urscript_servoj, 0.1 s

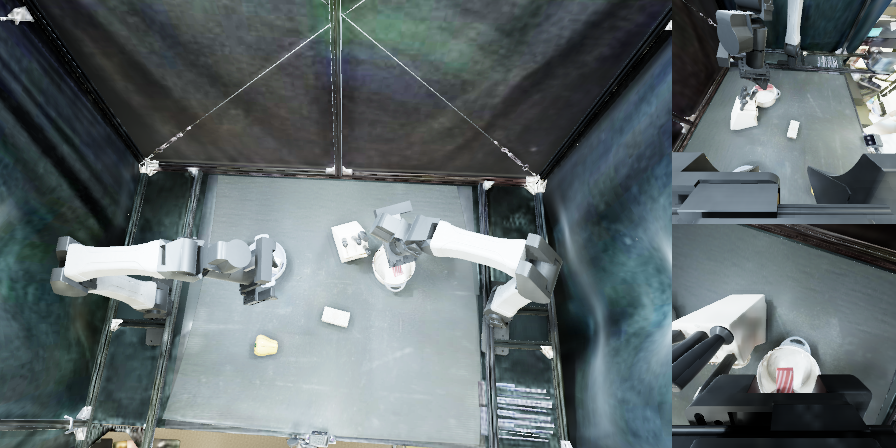R joints -17 90 67 -53 9 47, 119 -180 98, 26 17 -95, 33 -94 -8, 21. L joints -1 73 74 -42 0 0, 20 121 239, 4 -75 -66, -100 -5 -1, 74. Camera -277 -51 1341, 38 2 -93, 3 -100 -1
servoj([-0.2970, 1.5627, 1.1777, -0.9166, 0.1635, 0.8124]) # right
rq_move(183) # right
servoj([-0.0124, 1.2715, 1.2880, -0.7405, 0.0010, 0.0076]) # left
rq_move(0) # left

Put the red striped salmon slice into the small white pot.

servoj([-0.3083, 1.5385, 1.1829, -0.9092, 0.1841, 0.8396]) # right
rq_move(255) # right
